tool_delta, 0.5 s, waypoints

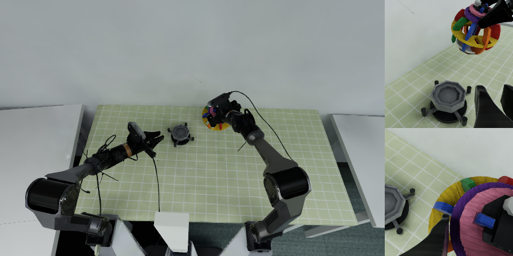R 130 742 582, -23 66 72, 85 -21 47, 90. L -118 753 460, 77 24 59, 61 0 -79, 19. Camera 944, 2 83 55, 100 -2 0

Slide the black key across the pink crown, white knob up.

R459492537505475532460 L500500500500500500499
